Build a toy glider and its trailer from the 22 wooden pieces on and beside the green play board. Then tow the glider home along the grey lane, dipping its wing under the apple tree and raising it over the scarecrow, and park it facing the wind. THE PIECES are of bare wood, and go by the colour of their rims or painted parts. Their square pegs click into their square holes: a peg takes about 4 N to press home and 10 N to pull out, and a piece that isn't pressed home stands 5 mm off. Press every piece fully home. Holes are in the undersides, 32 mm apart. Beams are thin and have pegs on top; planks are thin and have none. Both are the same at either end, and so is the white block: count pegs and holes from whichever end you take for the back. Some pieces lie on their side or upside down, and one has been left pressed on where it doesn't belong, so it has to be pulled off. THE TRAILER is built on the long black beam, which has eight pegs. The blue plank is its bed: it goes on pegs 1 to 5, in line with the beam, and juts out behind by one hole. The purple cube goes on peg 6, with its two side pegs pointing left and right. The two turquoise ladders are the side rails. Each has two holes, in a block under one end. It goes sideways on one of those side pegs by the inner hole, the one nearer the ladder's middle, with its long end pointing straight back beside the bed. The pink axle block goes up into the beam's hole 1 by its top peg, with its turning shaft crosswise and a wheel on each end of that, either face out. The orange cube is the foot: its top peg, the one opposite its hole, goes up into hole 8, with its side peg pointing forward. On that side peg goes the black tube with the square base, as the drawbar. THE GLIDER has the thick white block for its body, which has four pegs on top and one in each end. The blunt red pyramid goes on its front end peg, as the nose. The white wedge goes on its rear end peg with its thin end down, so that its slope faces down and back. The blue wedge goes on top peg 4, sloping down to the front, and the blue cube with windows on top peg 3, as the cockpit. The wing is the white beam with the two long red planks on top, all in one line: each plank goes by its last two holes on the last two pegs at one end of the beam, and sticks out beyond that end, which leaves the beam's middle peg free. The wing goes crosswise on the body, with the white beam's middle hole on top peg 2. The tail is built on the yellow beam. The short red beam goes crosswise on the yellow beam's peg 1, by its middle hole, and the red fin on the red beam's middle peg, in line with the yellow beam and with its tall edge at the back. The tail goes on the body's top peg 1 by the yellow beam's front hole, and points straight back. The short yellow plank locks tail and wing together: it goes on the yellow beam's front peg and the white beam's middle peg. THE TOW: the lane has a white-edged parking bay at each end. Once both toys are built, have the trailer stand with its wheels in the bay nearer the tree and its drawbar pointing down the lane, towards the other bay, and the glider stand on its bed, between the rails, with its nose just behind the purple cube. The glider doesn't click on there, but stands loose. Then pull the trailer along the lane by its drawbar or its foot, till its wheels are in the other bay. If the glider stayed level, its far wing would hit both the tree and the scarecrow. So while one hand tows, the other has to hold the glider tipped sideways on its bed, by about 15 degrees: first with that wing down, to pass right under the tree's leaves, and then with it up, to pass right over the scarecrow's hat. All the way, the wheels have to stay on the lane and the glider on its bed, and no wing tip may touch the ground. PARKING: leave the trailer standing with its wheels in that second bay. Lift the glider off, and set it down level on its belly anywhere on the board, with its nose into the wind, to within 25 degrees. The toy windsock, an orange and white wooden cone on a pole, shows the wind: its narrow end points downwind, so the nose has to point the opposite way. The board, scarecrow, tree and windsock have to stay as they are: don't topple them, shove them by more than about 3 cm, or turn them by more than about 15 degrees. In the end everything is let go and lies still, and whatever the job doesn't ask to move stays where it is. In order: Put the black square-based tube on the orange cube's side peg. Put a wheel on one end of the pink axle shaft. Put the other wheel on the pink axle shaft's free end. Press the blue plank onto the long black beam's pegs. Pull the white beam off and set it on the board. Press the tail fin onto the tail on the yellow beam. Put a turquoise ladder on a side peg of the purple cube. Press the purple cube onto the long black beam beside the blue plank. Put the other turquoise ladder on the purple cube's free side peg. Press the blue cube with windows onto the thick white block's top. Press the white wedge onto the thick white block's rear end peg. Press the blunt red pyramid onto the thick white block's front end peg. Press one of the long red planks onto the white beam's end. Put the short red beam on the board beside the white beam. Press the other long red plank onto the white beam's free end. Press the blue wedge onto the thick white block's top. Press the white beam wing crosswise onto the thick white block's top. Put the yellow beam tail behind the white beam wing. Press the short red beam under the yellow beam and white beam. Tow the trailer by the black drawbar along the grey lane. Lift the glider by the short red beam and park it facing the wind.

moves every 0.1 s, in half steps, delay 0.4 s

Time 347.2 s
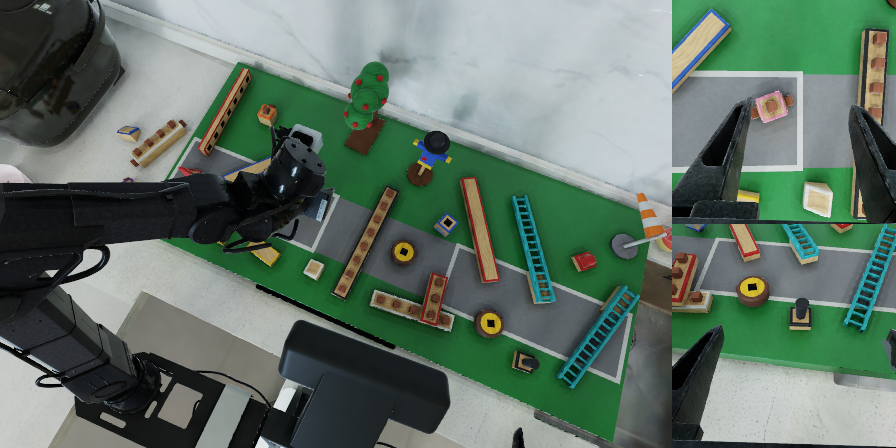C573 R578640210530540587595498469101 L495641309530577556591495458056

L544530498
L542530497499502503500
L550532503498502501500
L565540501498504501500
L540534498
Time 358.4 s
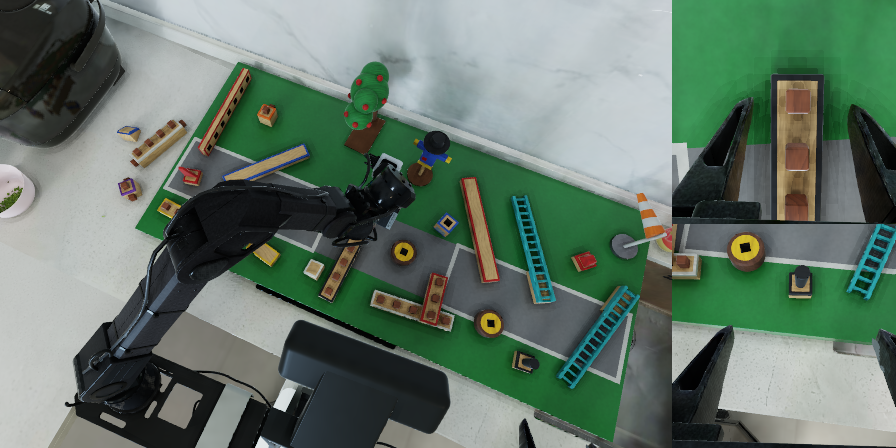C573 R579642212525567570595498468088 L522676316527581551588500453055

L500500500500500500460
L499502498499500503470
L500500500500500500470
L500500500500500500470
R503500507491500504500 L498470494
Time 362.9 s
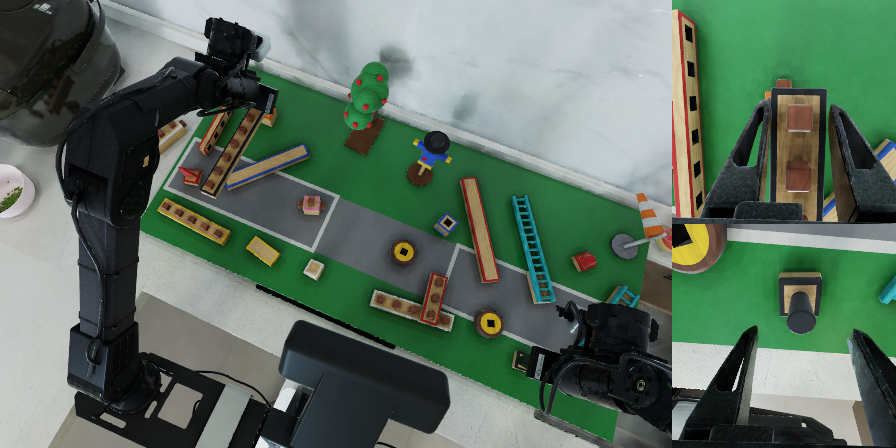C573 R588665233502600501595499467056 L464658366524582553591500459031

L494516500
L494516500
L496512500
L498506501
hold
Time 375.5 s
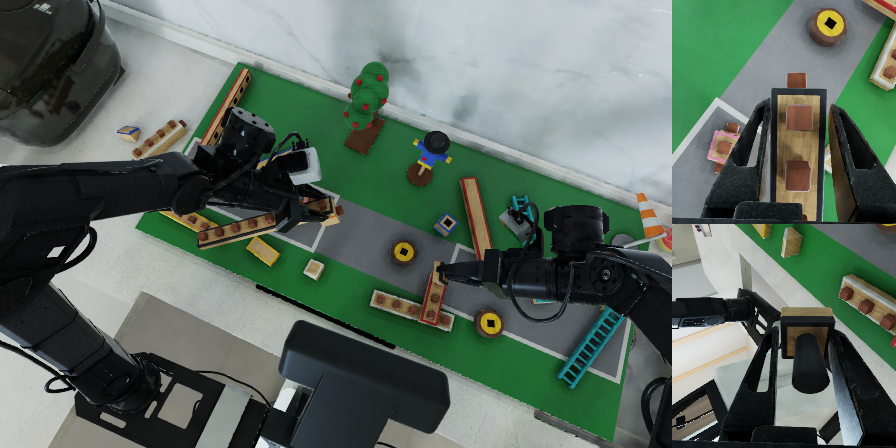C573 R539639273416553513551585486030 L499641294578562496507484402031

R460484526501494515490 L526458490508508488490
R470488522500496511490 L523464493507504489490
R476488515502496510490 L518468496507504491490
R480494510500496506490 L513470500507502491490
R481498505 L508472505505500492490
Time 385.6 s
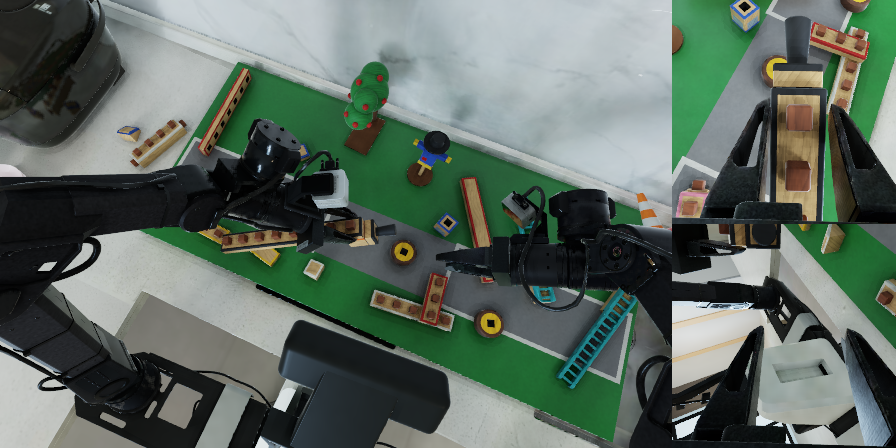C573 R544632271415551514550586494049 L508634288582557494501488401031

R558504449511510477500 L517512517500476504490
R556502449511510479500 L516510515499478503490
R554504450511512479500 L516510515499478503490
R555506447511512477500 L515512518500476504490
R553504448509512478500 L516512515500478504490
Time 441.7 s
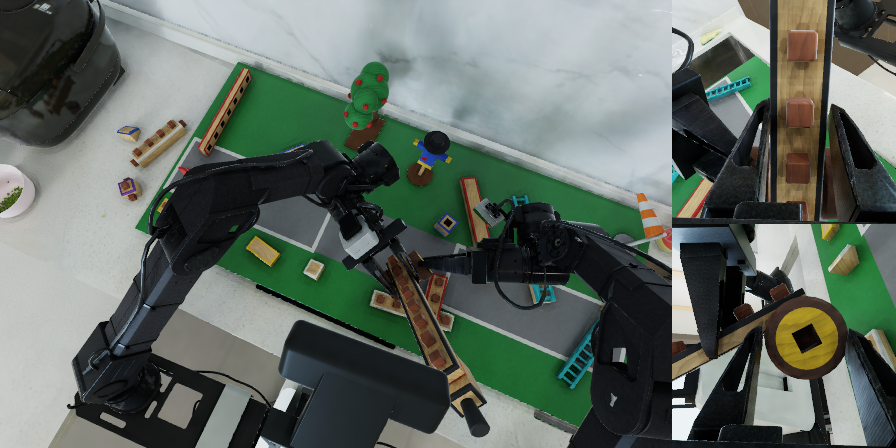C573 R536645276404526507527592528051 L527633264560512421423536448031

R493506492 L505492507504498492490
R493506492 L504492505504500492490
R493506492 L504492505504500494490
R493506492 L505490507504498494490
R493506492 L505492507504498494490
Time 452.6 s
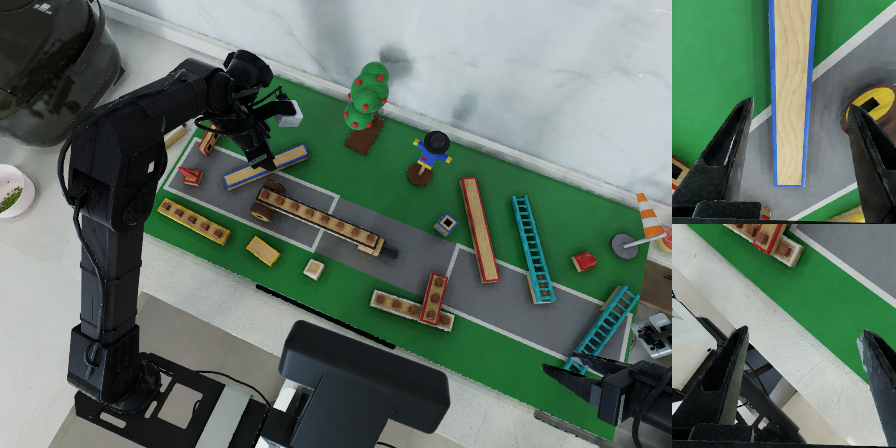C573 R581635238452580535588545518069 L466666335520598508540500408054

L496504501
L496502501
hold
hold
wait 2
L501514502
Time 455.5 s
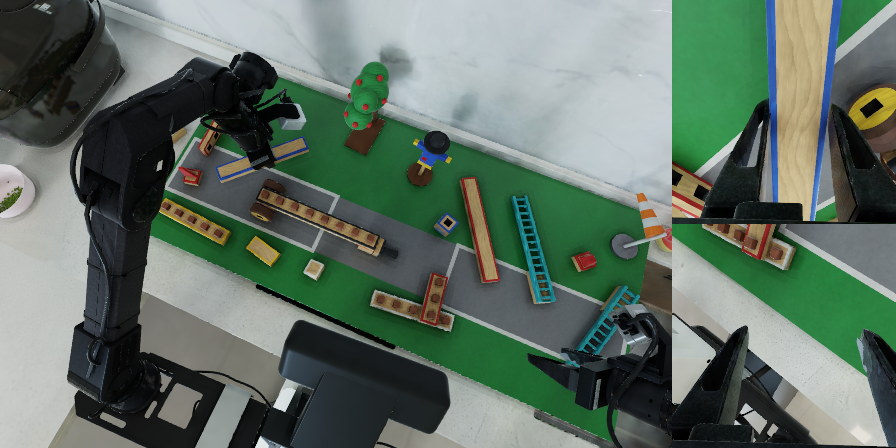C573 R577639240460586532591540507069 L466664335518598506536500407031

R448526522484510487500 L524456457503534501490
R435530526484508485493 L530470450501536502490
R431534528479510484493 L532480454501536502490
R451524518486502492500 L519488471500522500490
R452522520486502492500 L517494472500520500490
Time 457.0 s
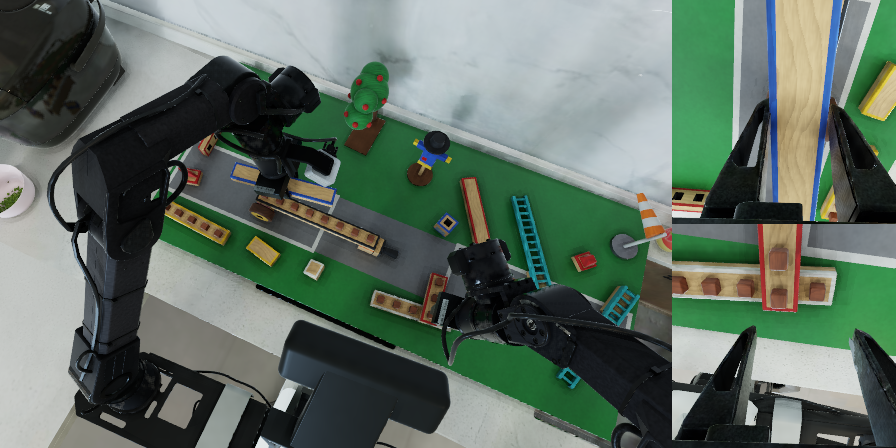C573 R549658254498600503595503470059 L481650310516599494470499405031

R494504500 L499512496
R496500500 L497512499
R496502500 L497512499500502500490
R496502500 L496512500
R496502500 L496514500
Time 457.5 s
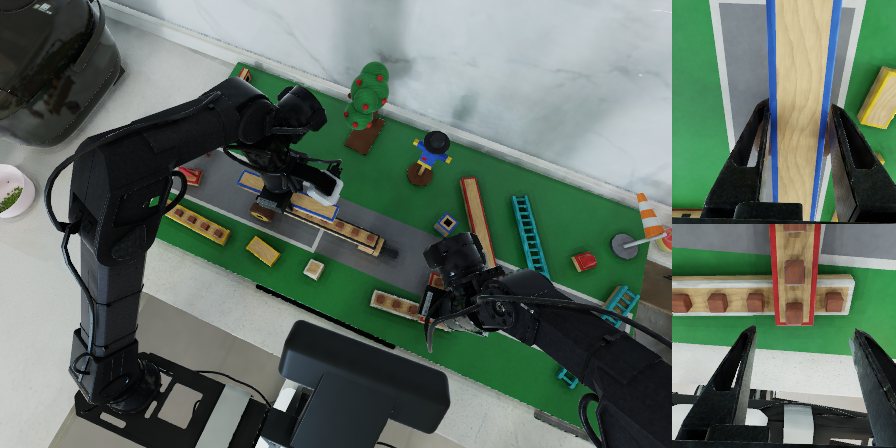C573 R546661256501600500594499467059 L482655306515599493462499408031

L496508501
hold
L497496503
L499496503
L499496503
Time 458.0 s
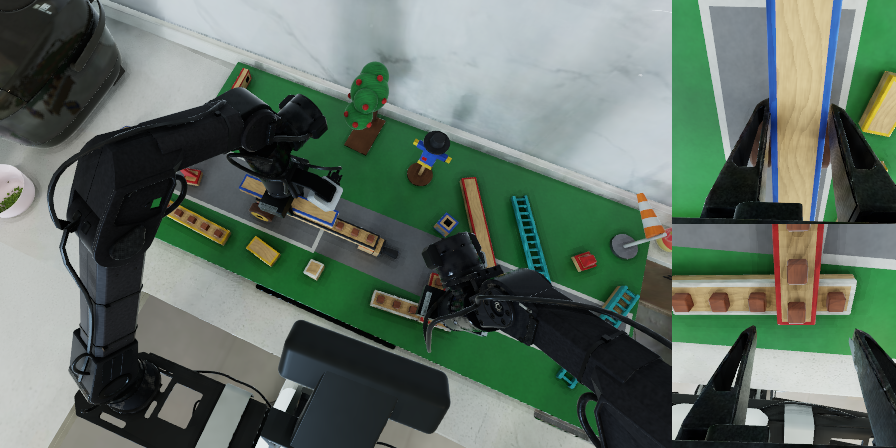C573 R546661256501600500595499468059 L481658306515599492461499408031

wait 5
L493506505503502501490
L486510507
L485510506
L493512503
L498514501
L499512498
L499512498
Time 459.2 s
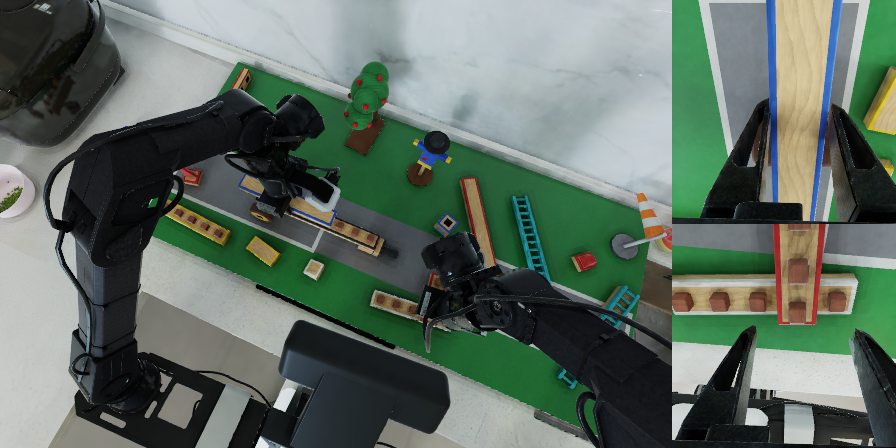C573 R546661256501600500595499468059 L480659307515599494459500409031

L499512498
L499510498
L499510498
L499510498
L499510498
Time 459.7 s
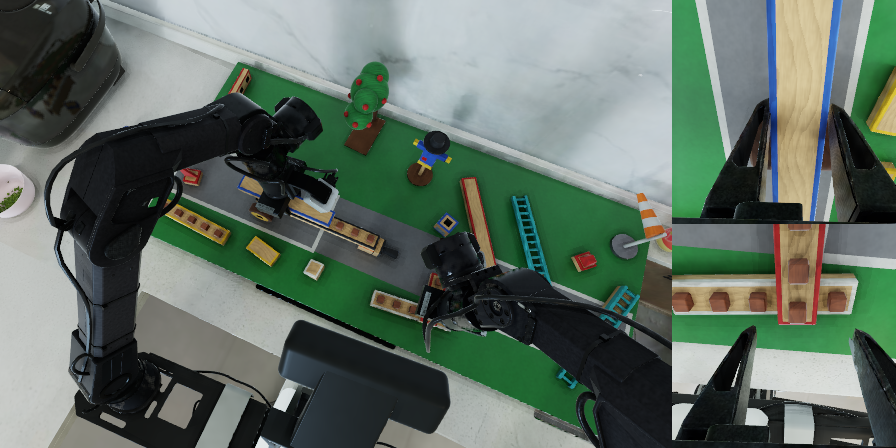C573 R546661256501600500595499468059 L480661307515599494460501409031

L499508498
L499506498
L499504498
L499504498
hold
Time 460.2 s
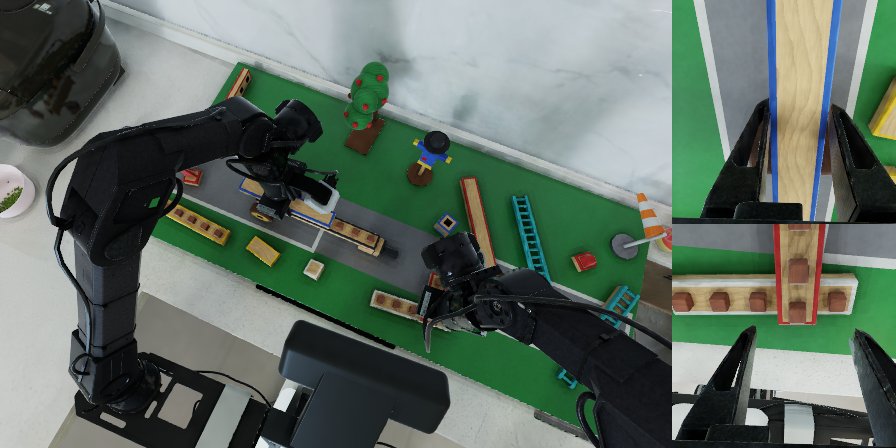C573 R546661256501600500595499468059 L480662307515599494460501409031

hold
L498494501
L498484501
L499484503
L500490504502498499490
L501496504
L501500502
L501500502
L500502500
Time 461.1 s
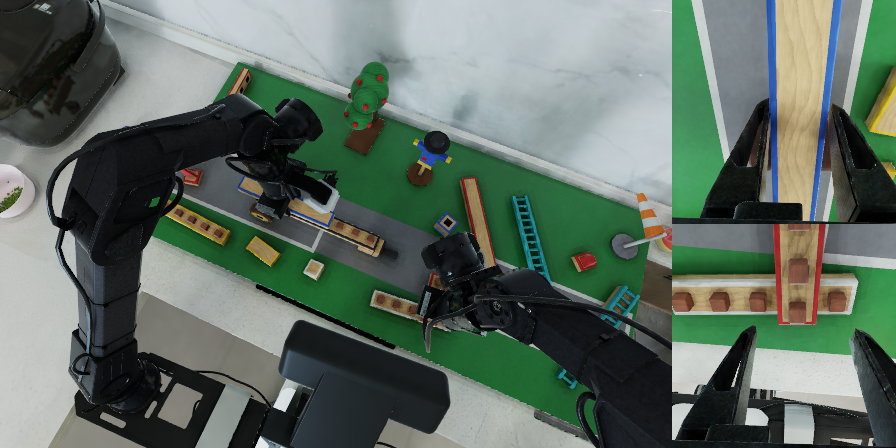C573 R546661256501600500595499468059 L480661307514599493460500409031

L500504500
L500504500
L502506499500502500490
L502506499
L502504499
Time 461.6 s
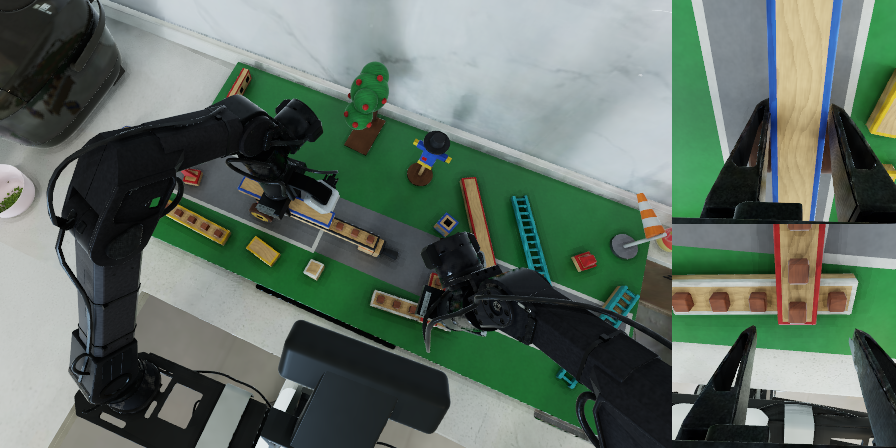C573 R546661256501600500595499468059 L480662307515599494460500408031

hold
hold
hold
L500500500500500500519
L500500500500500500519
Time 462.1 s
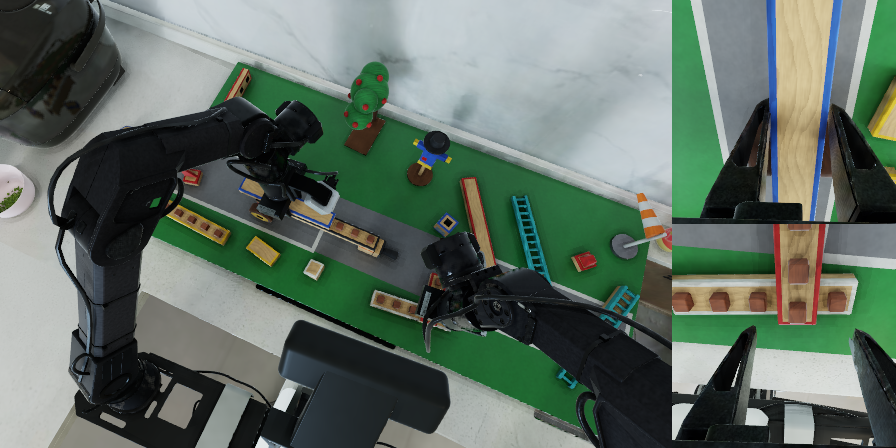C573 R546661256501600500595499468059 L480662307515599494460500408031

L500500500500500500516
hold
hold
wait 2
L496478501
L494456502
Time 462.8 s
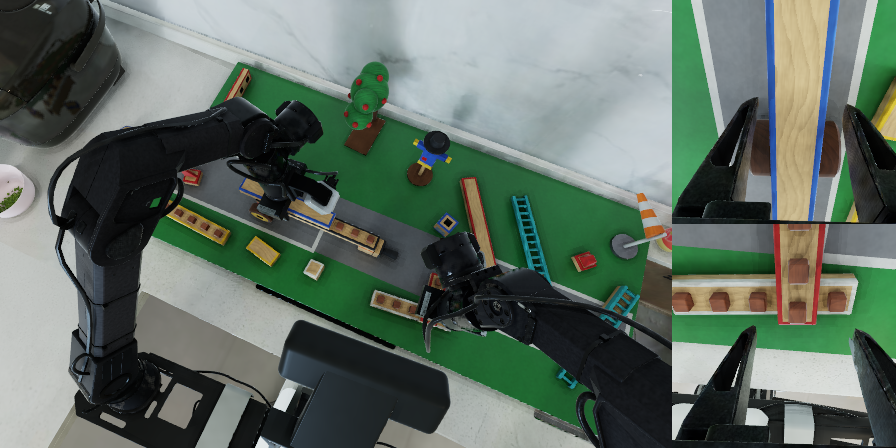C573 R546661256501600500595499468059 L480662307515599494460501408049

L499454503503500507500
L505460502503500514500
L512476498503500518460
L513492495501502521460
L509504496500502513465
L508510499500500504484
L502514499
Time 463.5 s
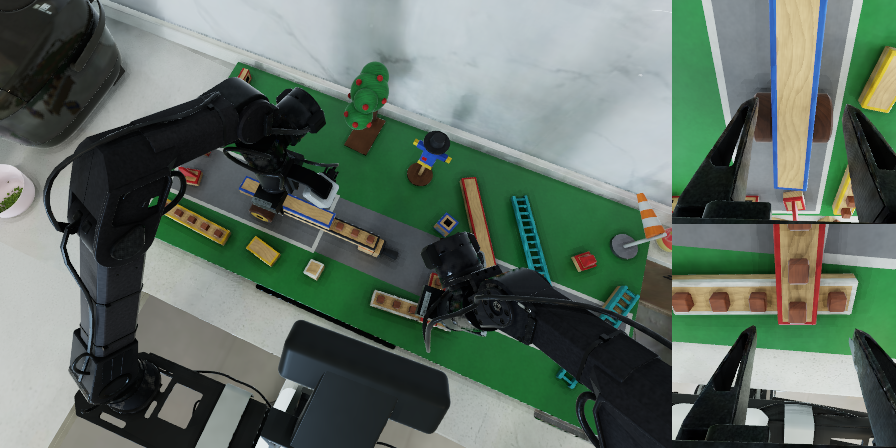C573 R546661256501600500595499468059 L479654307503600495460497408026

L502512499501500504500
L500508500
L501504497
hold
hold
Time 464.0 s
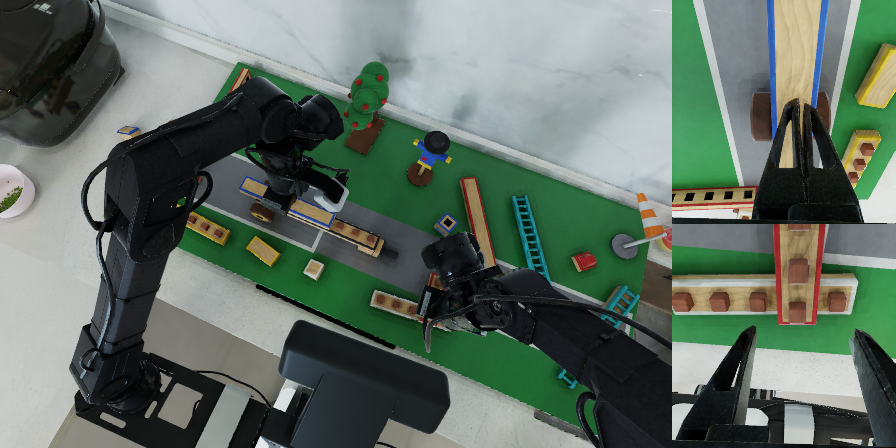C573 R546661256501600500595499468059 L480656307498600496460495408000

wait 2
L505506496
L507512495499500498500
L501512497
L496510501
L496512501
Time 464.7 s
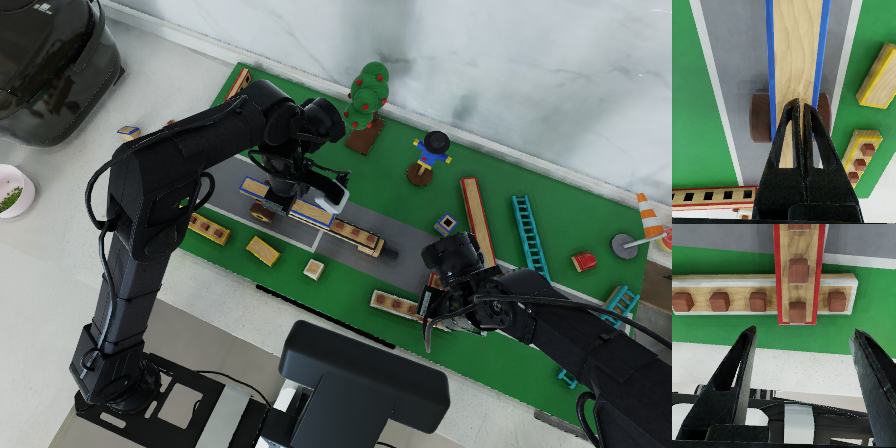C573 R546661256501600500595499468059 L480658306497600496460495408000

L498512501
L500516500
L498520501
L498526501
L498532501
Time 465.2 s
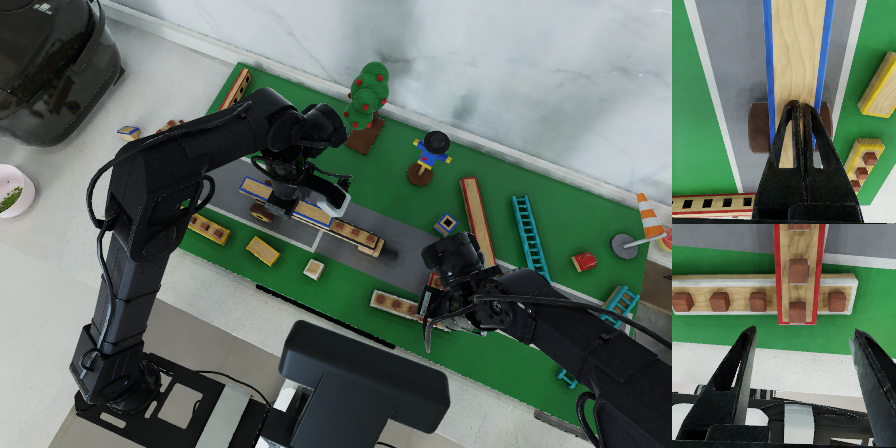C573 R546661256501600500595499468059 L480659306498600496460496409000

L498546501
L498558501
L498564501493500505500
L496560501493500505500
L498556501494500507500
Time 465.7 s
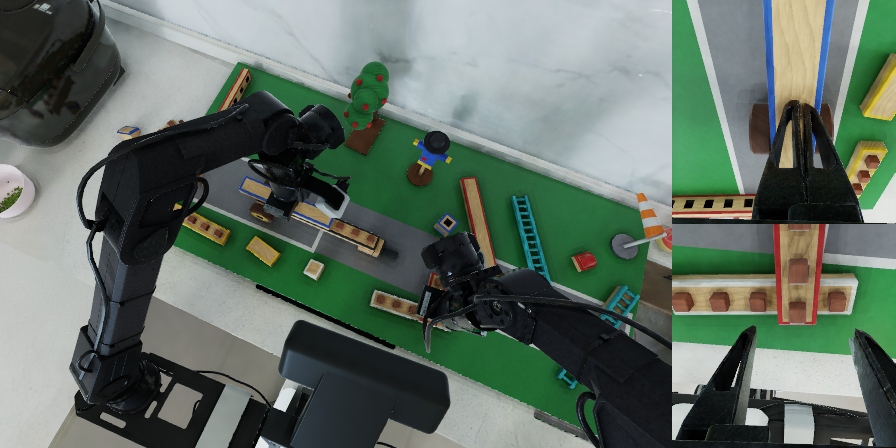C573 R546661256501600500595499468059 L480660306500600498459498409000

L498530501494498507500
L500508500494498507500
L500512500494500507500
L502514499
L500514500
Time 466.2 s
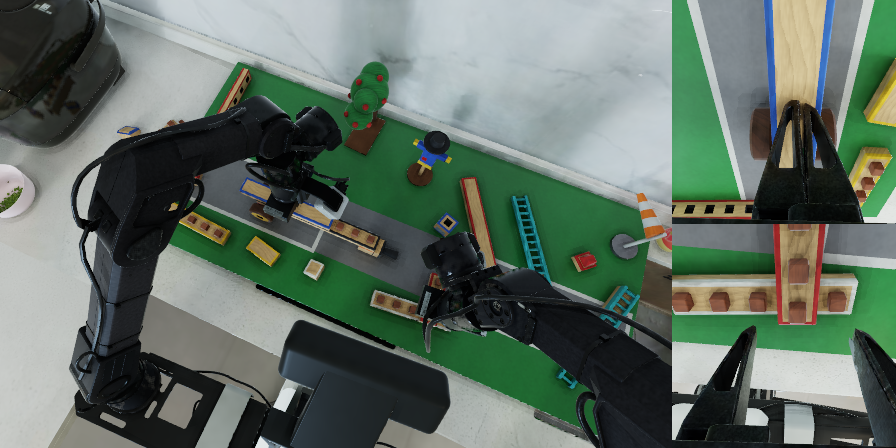C573 R546661256501600500595499468059 L481661306501600498459499409000

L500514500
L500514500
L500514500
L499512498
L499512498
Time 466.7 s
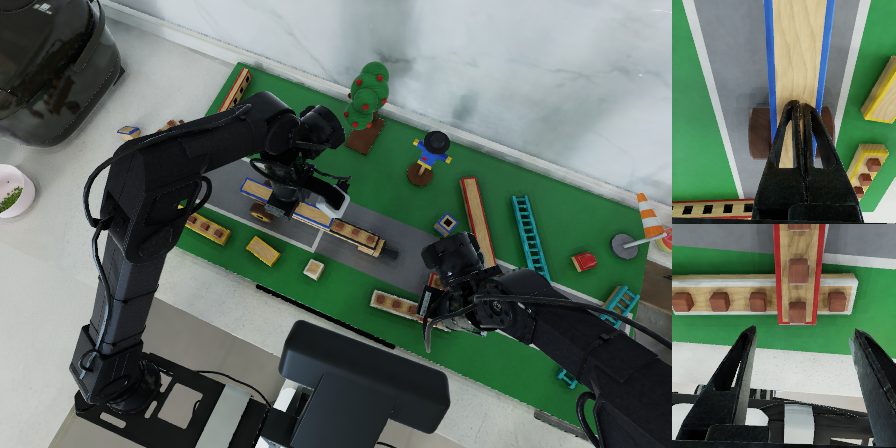C573 R546661256501600500595499468059 L481661306499600496459496409000

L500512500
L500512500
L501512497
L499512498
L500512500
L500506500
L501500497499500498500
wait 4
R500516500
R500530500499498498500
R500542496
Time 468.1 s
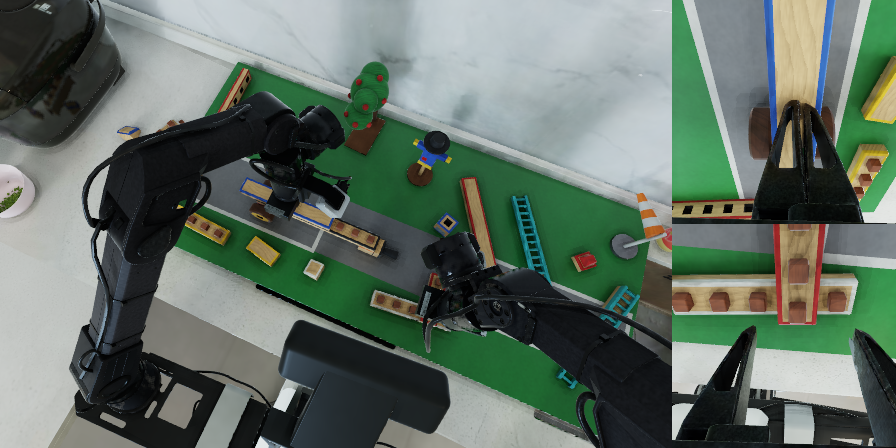C573 R546661256501600500595499468059 L481661306499600496459496409000

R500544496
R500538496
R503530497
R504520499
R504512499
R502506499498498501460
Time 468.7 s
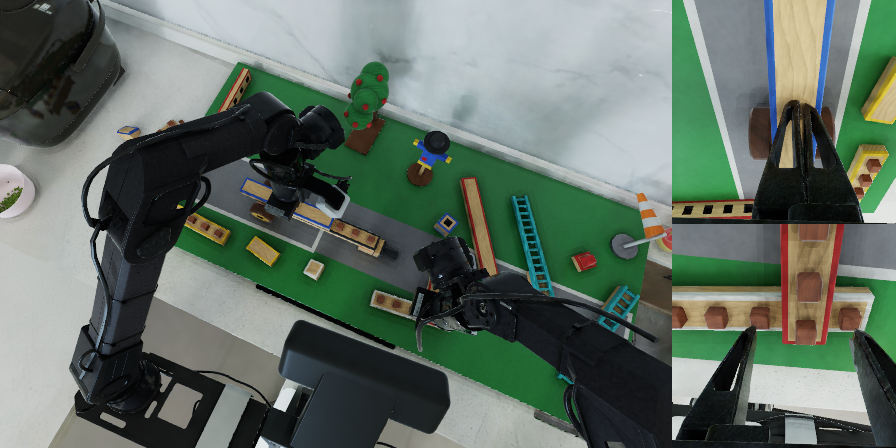C573 R544669256501600500595499469059 L481661306500600496459496409000

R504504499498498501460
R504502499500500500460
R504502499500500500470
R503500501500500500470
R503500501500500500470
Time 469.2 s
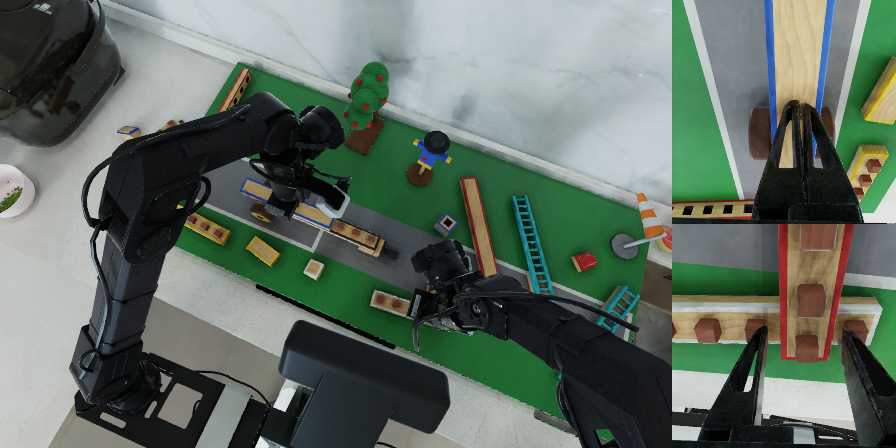C573 R545672256501600500595499470031 L481661306500600496459496409000

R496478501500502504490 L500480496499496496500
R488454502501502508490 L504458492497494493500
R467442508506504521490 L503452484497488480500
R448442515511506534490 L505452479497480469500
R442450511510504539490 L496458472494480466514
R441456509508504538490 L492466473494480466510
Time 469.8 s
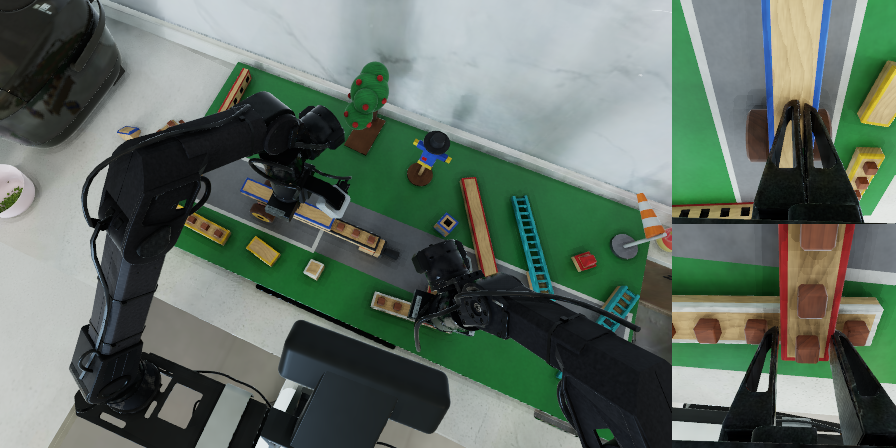C573 R544668255497600498595502469030 L481659303503600491462493408000

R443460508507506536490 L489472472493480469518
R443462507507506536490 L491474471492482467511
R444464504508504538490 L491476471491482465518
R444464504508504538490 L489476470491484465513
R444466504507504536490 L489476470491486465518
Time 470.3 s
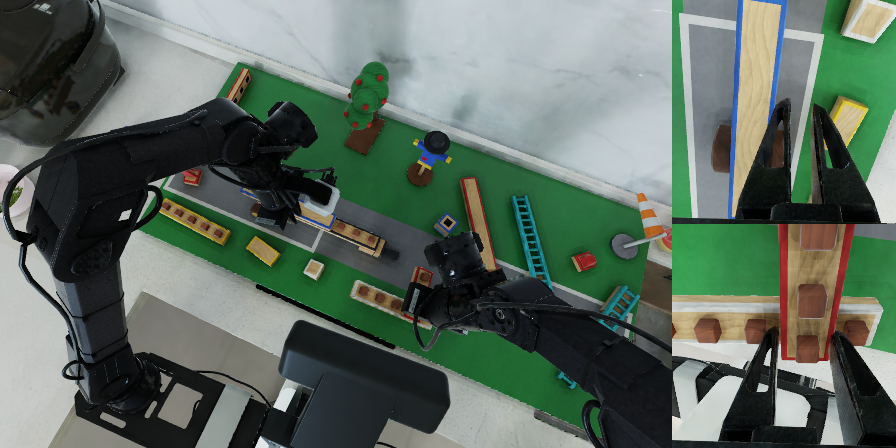C573 R532659257469595504589530465030 L482653296531594486475493404015

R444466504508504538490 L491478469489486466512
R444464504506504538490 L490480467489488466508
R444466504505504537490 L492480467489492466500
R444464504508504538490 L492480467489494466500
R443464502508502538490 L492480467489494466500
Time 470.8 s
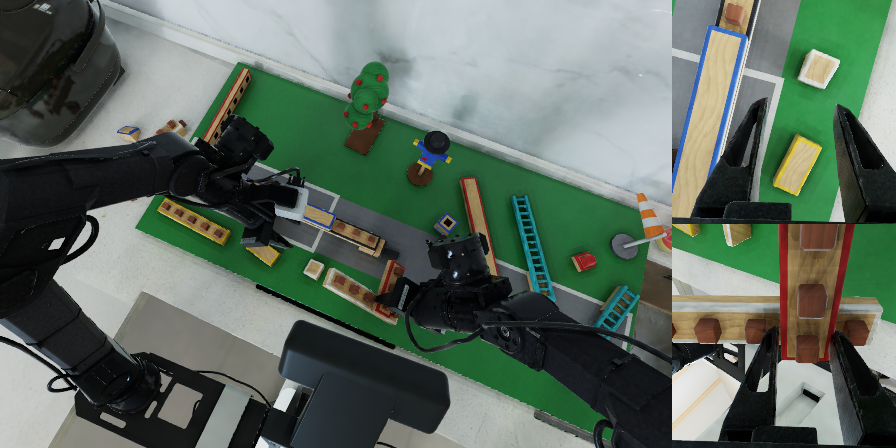C573 R518652259440579511572559463030 L482648287561577480484487402042

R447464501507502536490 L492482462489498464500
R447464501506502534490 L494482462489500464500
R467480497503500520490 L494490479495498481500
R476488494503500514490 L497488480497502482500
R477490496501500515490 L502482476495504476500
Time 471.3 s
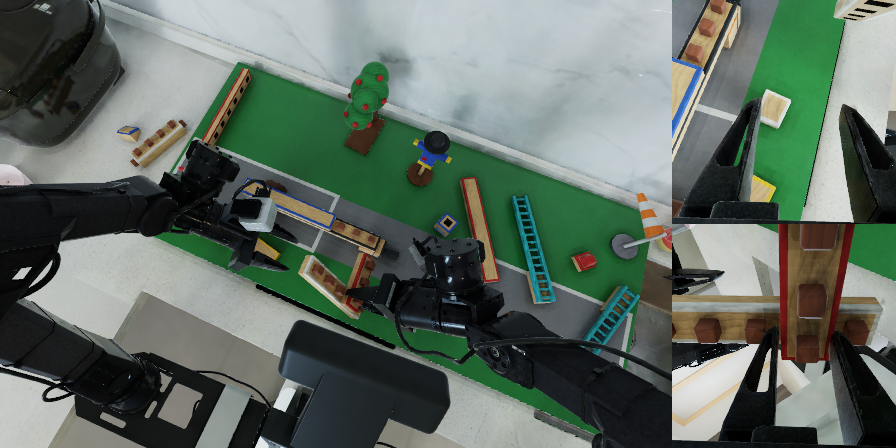C573 R505644261419556517547580464030 L482644277583549473482479404045

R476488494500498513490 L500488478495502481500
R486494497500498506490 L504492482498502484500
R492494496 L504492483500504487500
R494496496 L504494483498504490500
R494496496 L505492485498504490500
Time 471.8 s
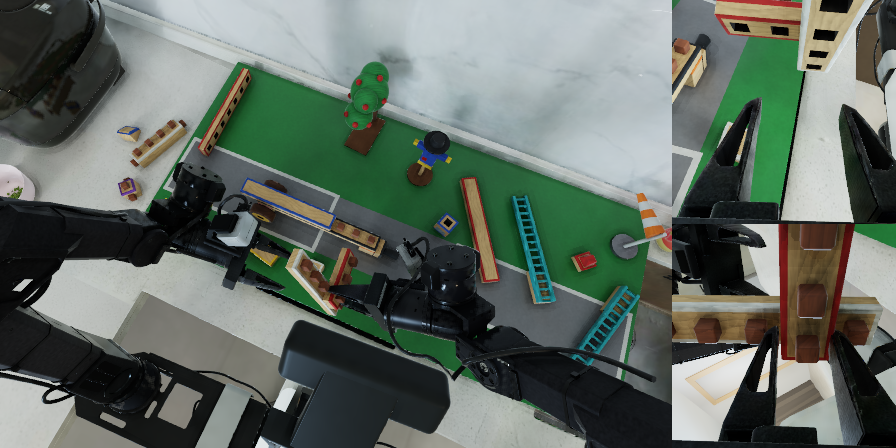C573 R499641262412543520535587465030 L482641270590528468475475407045

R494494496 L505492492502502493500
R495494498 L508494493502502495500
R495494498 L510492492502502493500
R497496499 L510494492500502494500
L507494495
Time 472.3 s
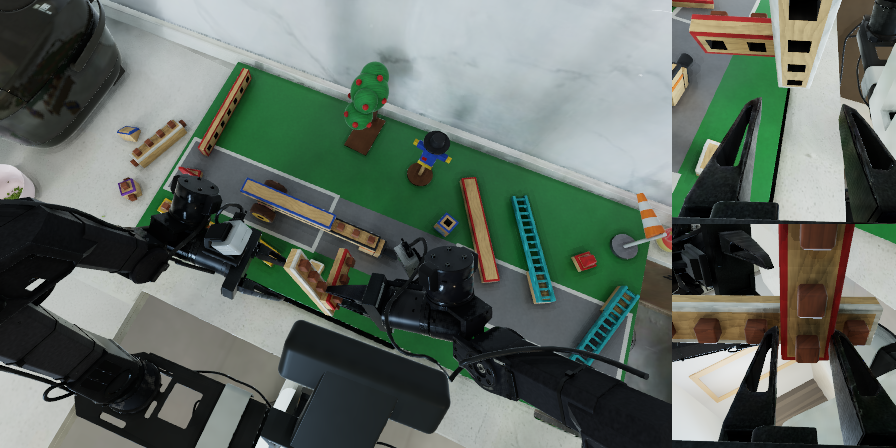C573 R499641261412543520534587465030 L482641266591520465471474408045

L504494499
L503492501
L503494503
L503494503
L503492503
